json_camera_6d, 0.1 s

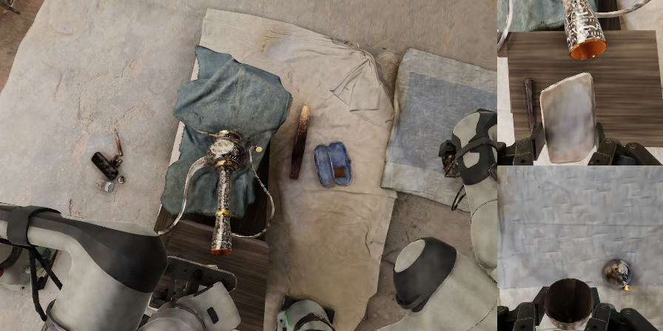R 645 -32 945, 1 15 99, 96 26 -5, 50. L -104 267 605, 0 17 99, 96 26 -4, 58. Camera 1045, 0 -17 -99
{"right": {"position": [0.645, -0.032, 0.945], "rotation": [0.267, -0.954, 0.138, 0.964, 0.262, -0.052], "gripper": 0.050}, "left": {"position": [-0.104, 0.267, 0.605], "rotation": [0.263, -0.951, 0.165, 0.965, 0.260, -0.041], "gripper": 0.058}}

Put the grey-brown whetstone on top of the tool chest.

{"right": {"position": [0.647, -0.030, 0.960], "rotation": [0.268, -0.949, 0.164, 0.963, 0.264, -0.043], "gripper": 0.010}, "left": {"position": [-0.105, 0.267, 0.607], "rotation": [0.268, -0.949, 0.168, 0.963, 0.265, -0.042], "gripper": 0.017}}
